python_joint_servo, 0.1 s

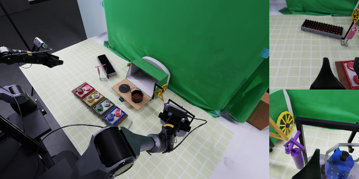R joints -12 119 -62 -48 -37 30, 530 -319 98, 89 25 -39, 27 -96 0, 72. L joints 1 43 -29 1 25 -1, 251 305 216, 83 3 -56, 3 -100 0, 44. Camera 125 -444 698, 45 48 -75, 74 -68 0
right.servo_j([-0.213, 2.073, -1.084, -0.832, -0.646, 0.522])
right.gripper.move(0.072)
left.servo_j([0.022, 0.742, -0.503, 0.024, 0.437, -0.022])
left.gripper.move(0.044)

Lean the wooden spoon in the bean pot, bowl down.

right.servo_j([-0.245, 2.029, -0.997, -0.834, -0.686, 0.492])
left.servo_j([0.044, 0.752, -0.504, -0.025, 0.439, 0.038])
